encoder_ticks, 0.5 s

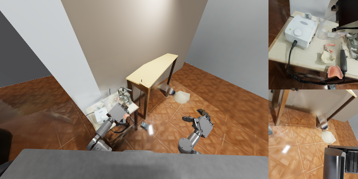R joints -107 91 -132 87 71 96 134, 427 -438 139, 71 20 -67, -20 98 8, 124, tips -60 -28 152, -103 -170 146, -79 -190 142, -5 -90 64. L joints -72 -95 -58 106 -142 15 9, 414 161 177, 6 33 -94, 100 -3 5, 129, tips -62 47 147, -94 190 127, -73 219 119, -11 105 32. Torso joints 32. Base. Camera 58 -1 807, 73 5 -68, 3 -100 -3
833,3087,541,3034,2853,3138,3572,124,-60,-28,152,-103,-170,146,-79,-190,142,-5,-90,64,1230,967,1390,3251,438,2223,2150,129,-62,47,147,-94,190,127,-73,219,119,-11,105,32,32,0,0,2048

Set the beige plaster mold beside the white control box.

833,3087,541,3034,2853,3138,3572,124,-60,-28,152,-103,-170,146,-79,-190,142,-5,-90,64,1230,967,1390,3251,438,2223,2150,129,-62,47,147,-94,191,126,-74,219,119,-11,105,32,32,14,-11,2044
